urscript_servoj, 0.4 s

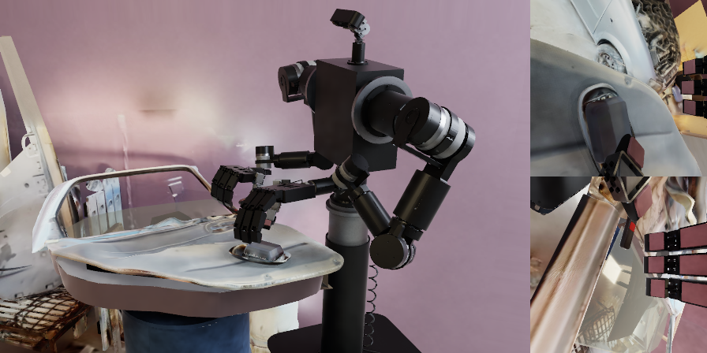R joints 83 -93 -49 -87 -70 -87 67, 346 -333 120, 5 95 -32, 100 -5 1, 41, tips -25 92 160, -32 131 160, -37 155 138, -34 174 111. L joints 61 89 143 116 65 -87 140, 433 266 282, 78 -44 -44, -45 -89 10, 103, tips -29 -95 162, 24 -206 205, 17 -229 179, 17 -247 147. Camera 949 1674 999, -32 -88 -34, -94 34 0
servoj([1.4511, -1.6212, -0.8507, -1.5195, -1.2204, -1.5213, 1.1730]) # right
rq_move(165) # right
set_thumb([-0.025, 0.092, 0.160]) # right
set_index([-0.032, 0.131, 0.160]) # right
set_middle([-0.037, 0.155, 0.138]) # right
set_ring([-0.034, 0.174, 0.111]) # right
servoj([1.0578, 1.5463, 2.5026, 2.0300, 1.1395, -1.5212, 2.4460]) # left
rq_move(39) # left
set_thumb([-0.029, -0.095, 0.162]) # left
set_index([0.024, -0.206, 0.205]) # left
set_middle([0.017, -0.229, 0.179]) # left
set_ring([0.017, -0.247, 0.147]) # left

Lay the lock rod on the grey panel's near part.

servoj([1.4749, -1.6180, -0.8363, -1.4279, -1.2333, -1.5567, 1.1087]) # right
rq_move(167) # right
set_thumb([-0.025, 0.092, 0.161]) # right
set_index([-0.032, 0.132, 0.160]) # right
set_ring([-0.034, 0.173, 0.111]) # right
servoj([1.0578, 1.5460, 2.5020, 2.0314, 1.1391, -1.5212, 2.4468]) # left
set_thumb([-0.029, -0.095, 0.161]) # left
set_index([0.024, -0.205, 0.205]) # left
set_middle([0.017, -0.230, 0.179]) # left
